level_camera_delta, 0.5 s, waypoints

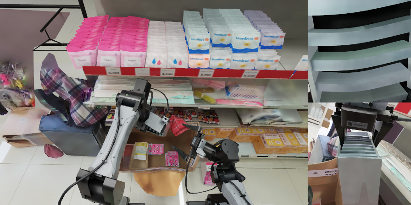R 116 588 301, -88 -4 48, 43 -50 75, 98. L -17 594 377, 22 93 28, -45 35 -82, 64. Camera 1268, 2 77 63, 100 -2 0

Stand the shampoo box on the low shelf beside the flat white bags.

R457523534500496498500 L500499500500500500459
